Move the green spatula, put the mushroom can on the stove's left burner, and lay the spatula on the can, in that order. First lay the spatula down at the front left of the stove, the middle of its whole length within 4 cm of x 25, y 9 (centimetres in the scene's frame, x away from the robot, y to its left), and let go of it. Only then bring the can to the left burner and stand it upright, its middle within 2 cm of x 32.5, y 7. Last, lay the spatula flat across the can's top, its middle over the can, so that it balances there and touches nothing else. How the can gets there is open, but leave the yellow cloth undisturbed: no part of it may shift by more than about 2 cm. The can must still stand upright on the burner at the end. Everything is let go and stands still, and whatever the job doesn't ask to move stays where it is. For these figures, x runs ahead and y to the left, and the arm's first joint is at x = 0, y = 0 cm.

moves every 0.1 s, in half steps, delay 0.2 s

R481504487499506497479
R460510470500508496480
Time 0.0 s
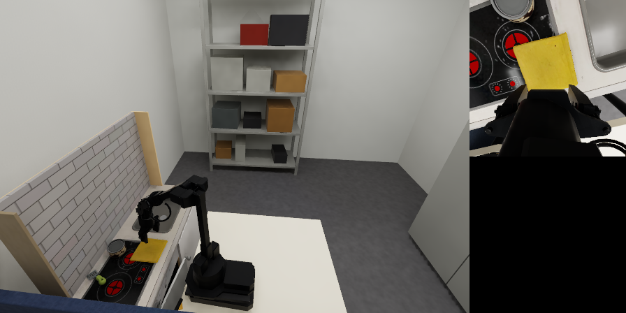C530 R417680404491600502457498410052

R444516456500506496489
R440520448500502496500
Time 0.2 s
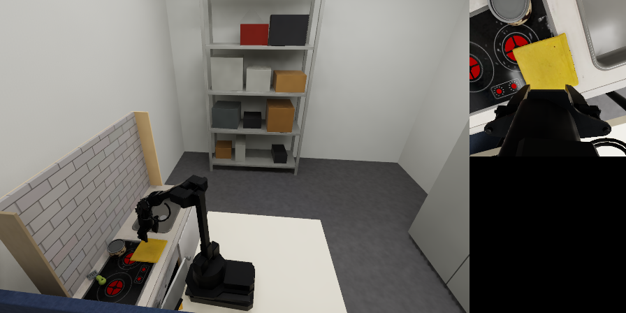C530 R415680403491600502452497412038

R448516455501498496500
R450516456501498496500
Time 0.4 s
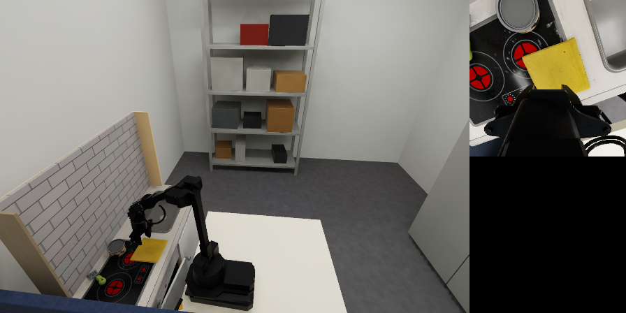C530 R409682398493600501448497415037

R445518452500502496500
R441520446500500494500
